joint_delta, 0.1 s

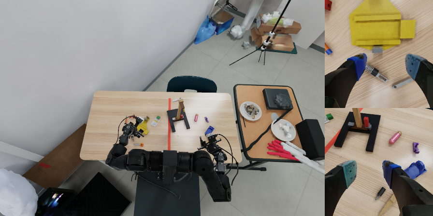R joints -42 31 22 107 29 32 -7, 232 -229 174, 80 37 -47, 42 -91 0, 33. L joints -7 -45 18 88 -37 -19 57, 290 231 84, 35 -15 -93, -53 -84 -6, 51. Camera -160 24 1328, 46 2 -89, 4 -100 0

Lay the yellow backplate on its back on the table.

R500500500500500500500501 L473504500427477465501499
